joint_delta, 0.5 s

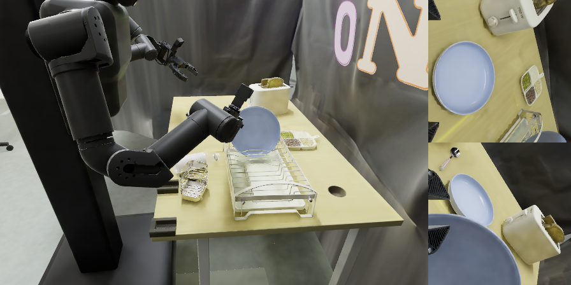R joints -16 -23 27 -113 -42 53 27, 423 84 191, 22 90 -37, 82 -38 -42, 32. L joints 44 33 61 -109 23 23 -70, 271 542 223, 72 -40 -57, -48 -87 1, 108. Camera 269 -828 614, 7 86 -50, 100 -8 0

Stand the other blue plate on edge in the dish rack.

R518472472464478515503501
